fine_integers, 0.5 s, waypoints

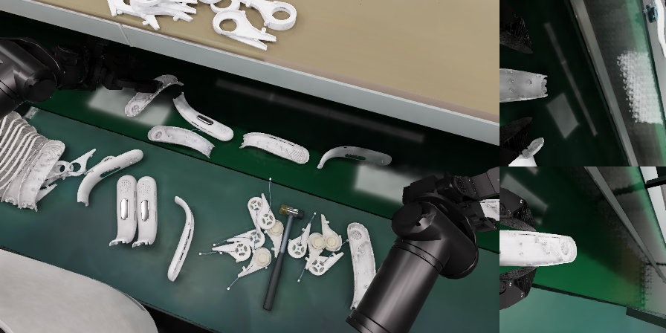R 497 -659 102, 31 -78 -55, -92 -39 3, 49. L 622 258 73, 66 -38 -64, -50 -87 -1, 85. Camera 146 -204 759, 38 13 -91, 33 -95 0
49739,-65919,10198,19851,-12925,10421,4875,62187,25827,7318,25778,-6933,12025,8475

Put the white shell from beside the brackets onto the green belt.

49303,-66493,7598,19495,-14966,9185,3604,62183,25824,7311,25703,-6902,12097,8468
